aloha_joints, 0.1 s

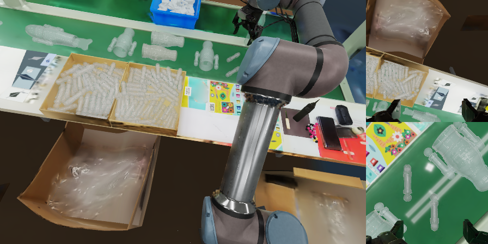R joints 66 -39 44 -94 -90 40, 803 -517 137, 0 0 -100, 90 44 0, 87. L joints 72 -126 112 -103 -81 -16, 377 370 423, 49 1 -87, -2 100 0, 88. Camera 75 2 757, 45 -19 -87, -21 -97 11
[1.264, -2.202, 1.946, -1.792, -1.406, -0.281, 1.00, 1.151, -0.683, 0.760, -1.643, -1.564, 0.706, 1.00]

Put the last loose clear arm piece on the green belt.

done
